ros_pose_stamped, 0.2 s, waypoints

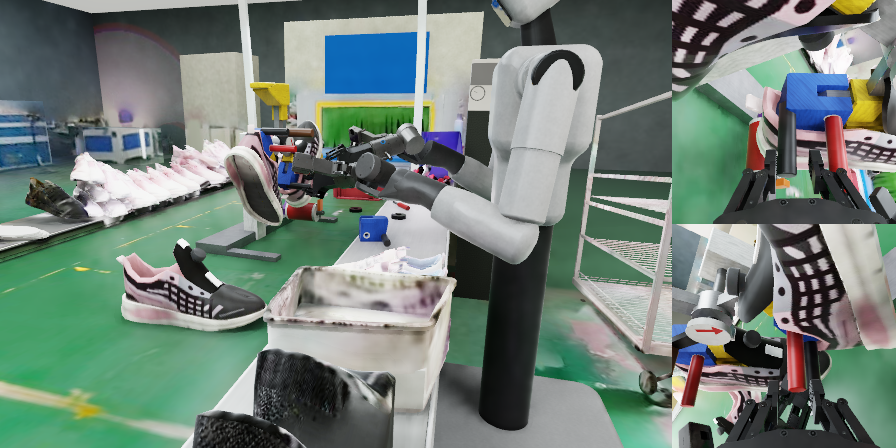R 515 -20 180, 86 43 -28, -2 -52 -85, 25. L 545 35 137, 82 -52 -24, -3 -45 89, 27. Camera 146 1144 328, 27 -93 -25, -96 -28 1
right_pose: {position: {x: 0.5154, y: -0.0202, z: 0.1795}, orientation: {x: -0.761, y: 0.250, z: -0.426, w: 0.420}}
right_gripper: {position: 0.0253}
left_pose: {position: {x: 0.5453, y: 0.0354, z: 0.1369}, orientation: {x: 0.752, y: 0.229, z: 0.402, w: 0.469}}
left_gripper: {position: 0.0269}

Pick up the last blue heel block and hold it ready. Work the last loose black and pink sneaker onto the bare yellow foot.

right_pose: {position: {x: 0.4838, y: -0.0347, z: 0.1904}, orientation: {x: -0.775, y: 0.231, z: -0.421, w: 0.412}}
right_gripper: {position: 0.0261}
left_pose: {position: {x: 0.5152, y: 0.0663, z: 0.1411}, orientation: {x: 0.767, y: 0.226, z: 0.398, w: 0.450}}
left_gripper: {position: 0.0268}
